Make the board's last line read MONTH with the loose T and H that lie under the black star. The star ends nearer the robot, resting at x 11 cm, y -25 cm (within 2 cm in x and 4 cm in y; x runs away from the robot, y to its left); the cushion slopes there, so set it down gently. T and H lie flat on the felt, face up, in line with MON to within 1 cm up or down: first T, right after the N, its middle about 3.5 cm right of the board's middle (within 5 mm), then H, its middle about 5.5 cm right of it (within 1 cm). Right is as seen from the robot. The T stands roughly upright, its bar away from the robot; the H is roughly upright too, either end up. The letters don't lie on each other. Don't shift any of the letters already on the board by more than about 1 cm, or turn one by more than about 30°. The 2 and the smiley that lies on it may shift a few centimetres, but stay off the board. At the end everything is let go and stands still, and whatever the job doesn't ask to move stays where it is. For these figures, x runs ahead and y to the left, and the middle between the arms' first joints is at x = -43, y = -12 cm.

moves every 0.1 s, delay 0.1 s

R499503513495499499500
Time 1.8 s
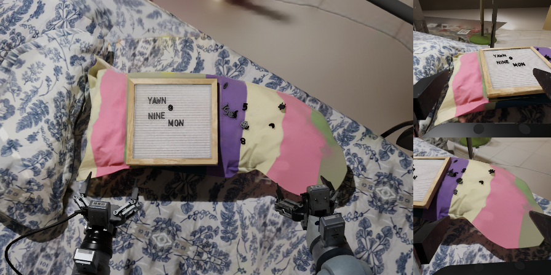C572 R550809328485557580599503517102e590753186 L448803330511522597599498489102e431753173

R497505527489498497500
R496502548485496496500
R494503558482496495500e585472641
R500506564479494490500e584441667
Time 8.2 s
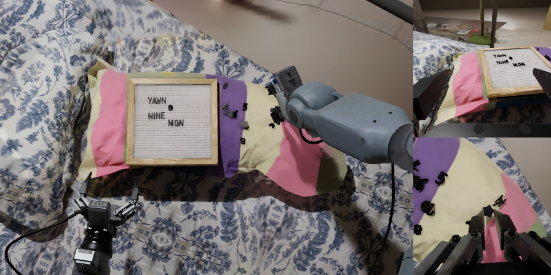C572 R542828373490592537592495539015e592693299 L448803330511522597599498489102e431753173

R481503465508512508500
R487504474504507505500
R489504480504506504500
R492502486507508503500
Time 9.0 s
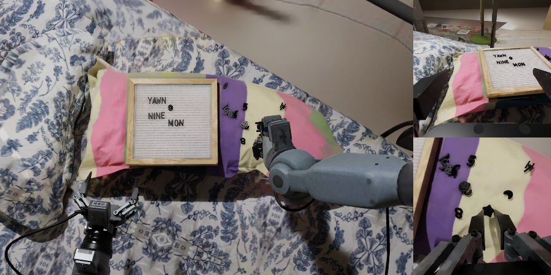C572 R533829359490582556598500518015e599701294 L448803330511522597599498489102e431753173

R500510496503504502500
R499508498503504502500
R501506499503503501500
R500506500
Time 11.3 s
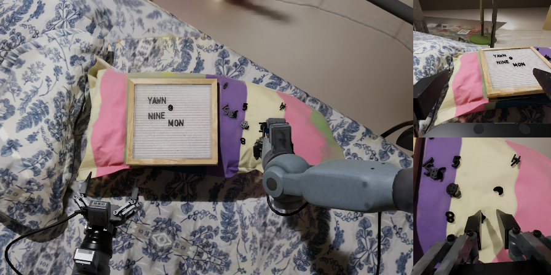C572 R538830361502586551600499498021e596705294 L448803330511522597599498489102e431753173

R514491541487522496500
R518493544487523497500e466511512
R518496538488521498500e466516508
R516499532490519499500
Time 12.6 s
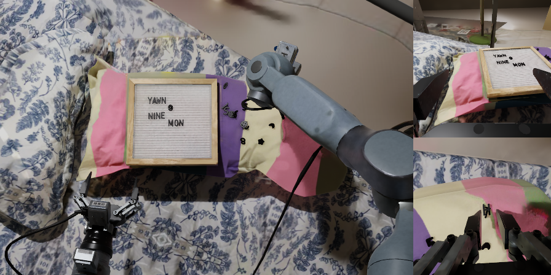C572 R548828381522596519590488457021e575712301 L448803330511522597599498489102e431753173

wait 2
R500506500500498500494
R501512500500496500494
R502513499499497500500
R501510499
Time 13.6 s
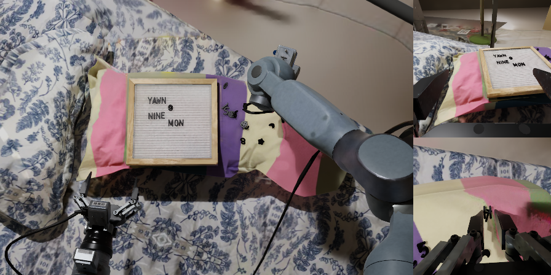C572 R548833381521596520591488460016e573715300 L448803330511522597599498489102e431753173

R500501500500500500492
R501500500500500500492
R500500500500500500495
hold
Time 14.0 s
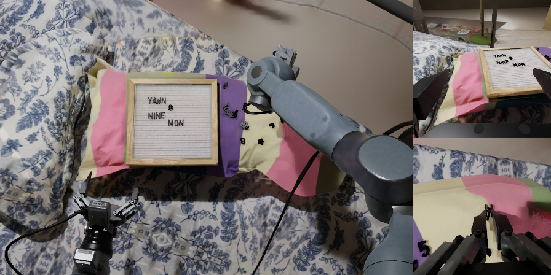C572 R548833381521596519591488460009e573716299 L448803330511522597599498489102e431753173

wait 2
R500497500
R500494500
R500489501
R500485502
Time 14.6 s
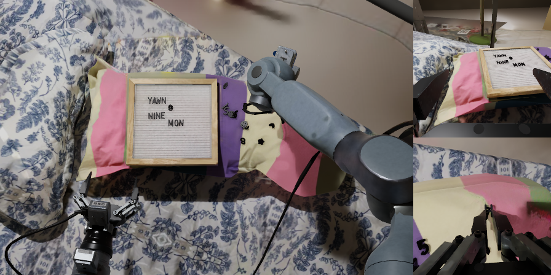C572 R548832380521596519591487460009e574715299 L448803330511522597599498489102e431753173

R499489503
R499495502
R499498500
hold
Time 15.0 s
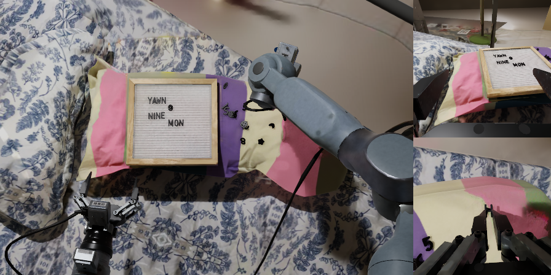C572 R548829381521596519591488461009e576714300 L448803330511522597599498489102e431753173

hold
R500498502
hold
hold
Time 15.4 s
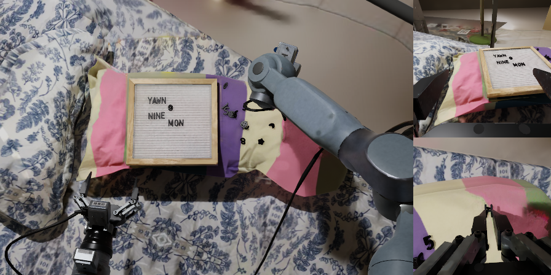C572 R548829381521596519591488460009e576714300 L448803330511522597599498489102e431753173

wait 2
R486496497500497500500
R472493493500493500500
R451491488501489501500
R439491484502487501500
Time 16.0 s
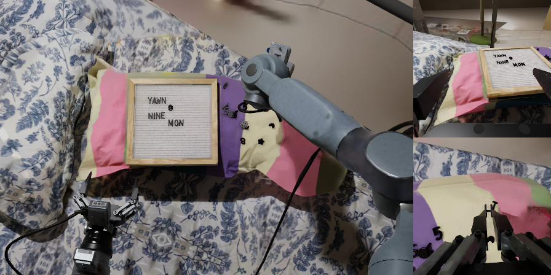C572 R539827379520596521593488467009e575713300 L448803330511522597599498489102e431753173

R434496482504485503500e492509498
R434500482505485504500e493514495
R436504478504486505500
R433504478505485505500
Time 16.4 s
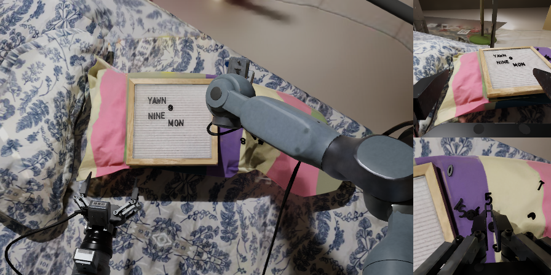C572 R515825374511594531599493485009e571716300 L448803330511522597599498489102e431753173

R442503482504487505500
R451504482503489504500e489515495
R467503488502493503500e492515494
R473504487500495503500
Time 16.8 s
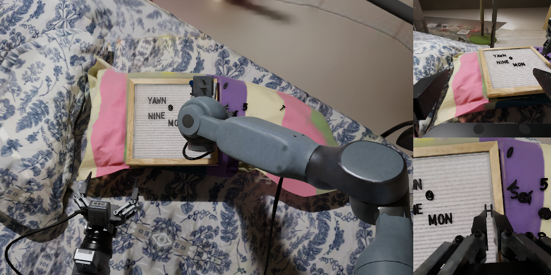C572 R496825369501593538600499499009e567719299 L448803330511522597599498489102e431753173

R486502494500497501500
R494501497
R498501497
R499501498
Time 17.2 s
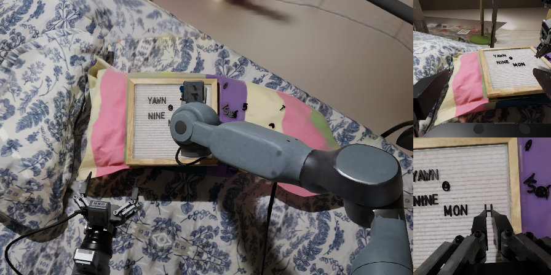C572 R493825368499592538600500501009e566720299 L448803330511522597599498489102e431753173

R499501498
R499501498
R499501498
R499501498
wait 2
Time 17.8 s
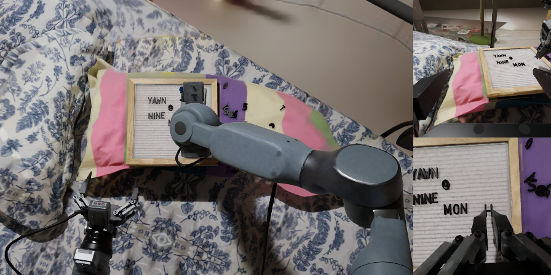C572 R492826368499593538600500502009e565721299 L448803330511522597599498489102e431753173

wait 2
R498505502
R496509503
R498509502
R500508502500502500500
R500507503
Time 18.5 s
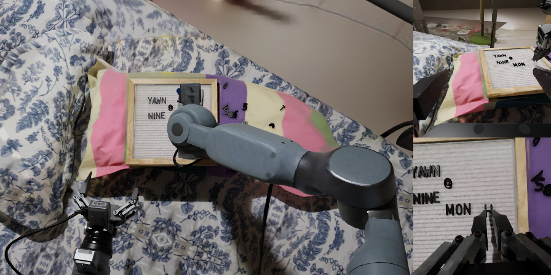C572 R491829368499593538600500501009e563722298 L448803330511522597599498489102e431753173

R499507503
R500505503e497508496
R501505502e498509495
R500506500
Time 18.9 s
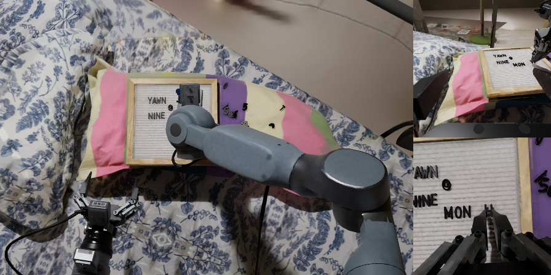C572 R490831369500592538600500501009e562724297 L448803330511522597599498489102e431753173

R501504500
R501502501
R501502501500501500507
R501501501500501500507
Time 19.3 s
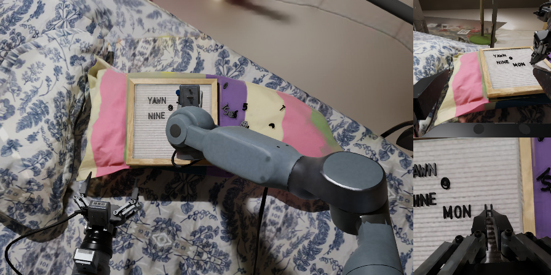C572 R490832369500593538600500501011e561725297 L448803330511522597599498489102e431753173

R501501501500501500505
hold
hold
hold
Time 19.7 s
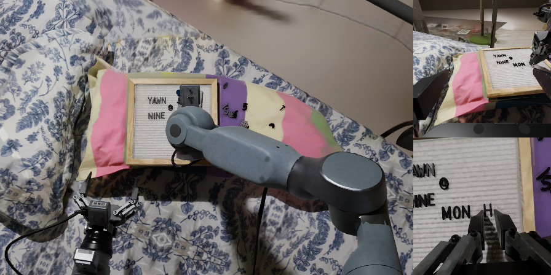C572 R490832369500593538600500500015e561725297 L448803330511522597599498489102e431753173

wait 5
R502494500
R505488501500502500500
R530484508498511500500
R553484514496520501500
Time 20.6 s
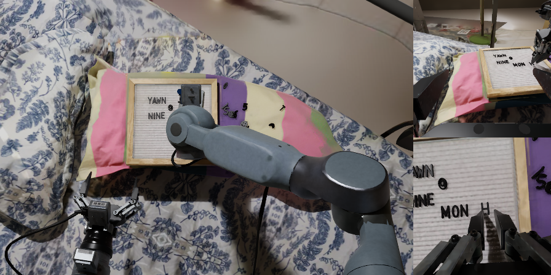C572 R494829368502593536600500494015e564725296 L448803330511522597599498489102e431753173

R570489520495525501500e529503494
R571494519494526502500e524506492
R570501515492526503500
R574502516492527502500
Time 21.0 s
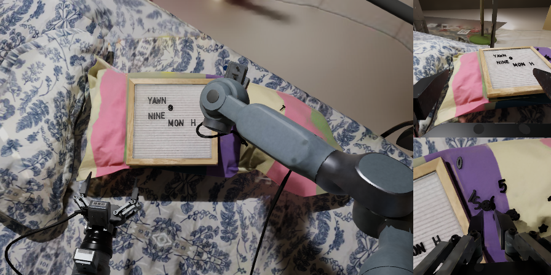C572 R521827375510596524591500459015e572725295 L448803330511522597599498489102e431753173

R567502517493524500500
R558502517494521499500
R541501512496514500500
R529500508497510500500
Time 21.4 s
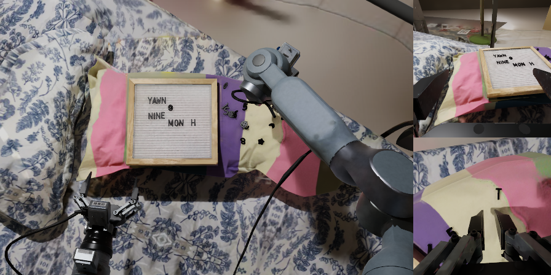C572 R544829379515598512576496435015e573724295 L448803330511522597599498489102e431753173

R515499505498505500500
R506498504
R499498502
R499498501
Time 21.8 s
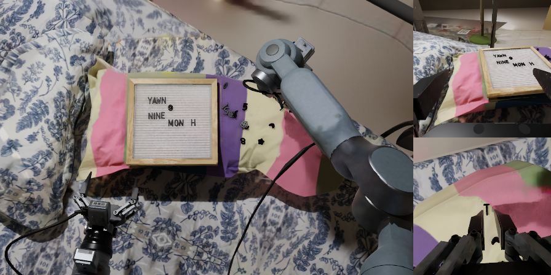C572 R548829380516598509573495432015e572723296 L448803330511522597599498489102e431753173

R499498502
R500499502
hold
hold
hold
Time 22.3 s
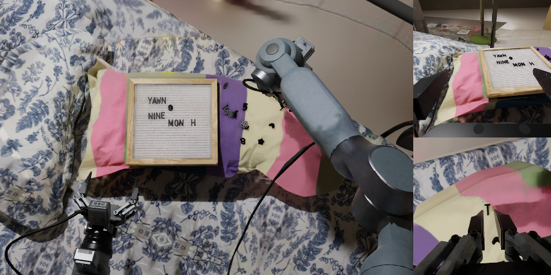C572 R548829380516598509573495432015e571723296 L448803330511522597599498489102e431753173

R499506499500501500494
R499512498500501500494
R500514497500501500495
R502513497
R502509498
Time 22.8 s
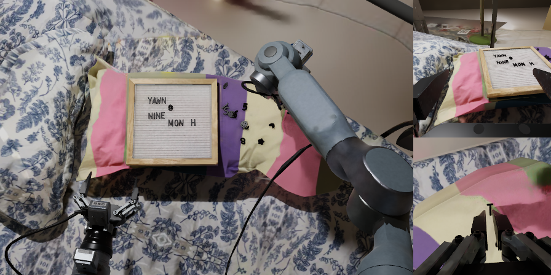C572 R547832380515598510572496431009e570724296 L448803330511522597599498489102e431753173

R501506498
R501504498
R501503498
R501502498500500499490
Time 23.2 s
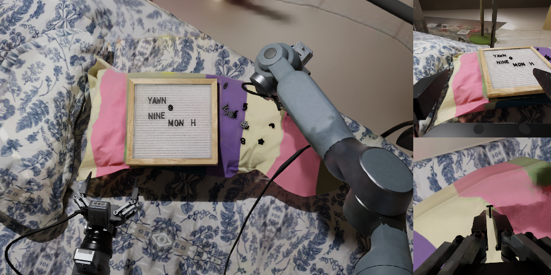C572 R547833380515598510572495431009e569725296 L448803330511522597599498489102e431753173

R501502498500500499490
hold
hold
hold
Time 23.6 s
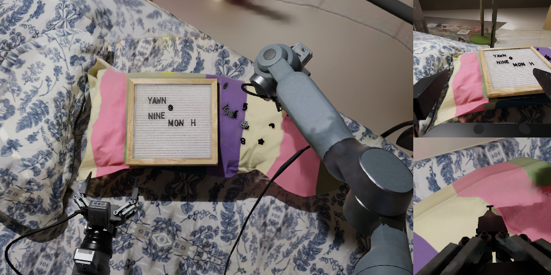C572 R547834380516598510572495431000e569725296 L448803330511522597599498489102e431753173

hold
R500498500
R500495500
R500489500
R501485502
R501488504
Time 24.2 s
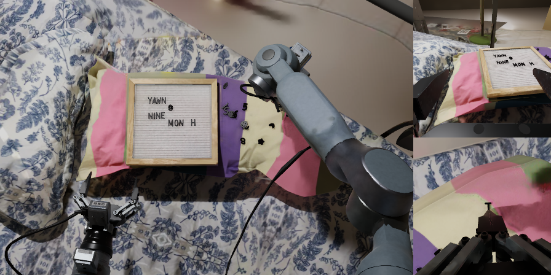C572 R547831379517598509572494431000e570724296 L448803330511522597599498489102e431753173

R499493504
R501497502
R502497502
R502498502
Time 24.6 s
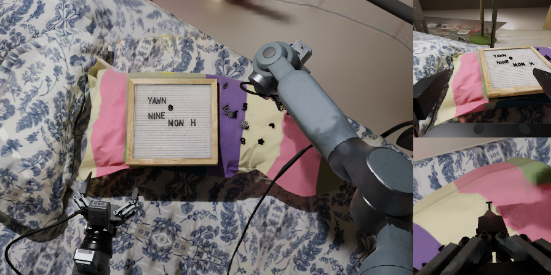C572 R547830379516598509572494431000e571724296 L448803330511522597599498489102e431753173

R502498503
R501498502
R501498502
hold
hold
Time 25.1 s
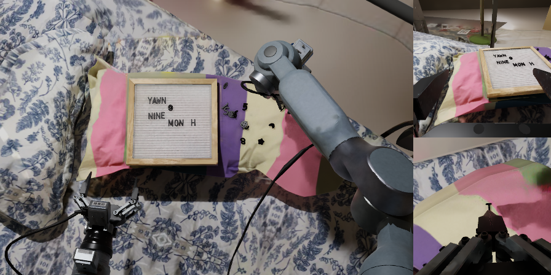C572 R547829380516598510572495431000e572724296 L448803330511522597599498489102e431753173

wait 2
R501505499501499501514
R501509498503499501511
R501511496502499501509
R498511495501498501500
R499509498
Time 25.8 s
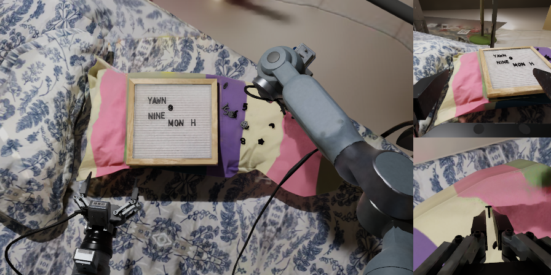C572 R547832380514598513573499432010e574725295 L448803330511522597599498489102e431753173

R500508498
R500506498
R498505498
R498504498
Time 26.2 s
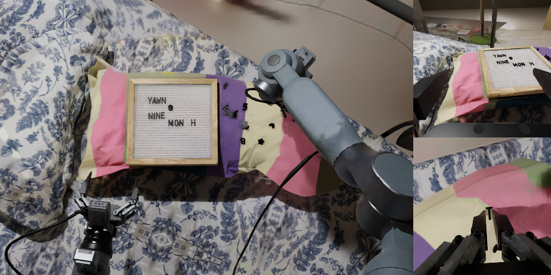C572 R548834380514598514573499432010e574726294 L448803330511522597599498489102e431753173

R499504497
R498503498500499500489
R498502498500499500489
R499502498500500499494
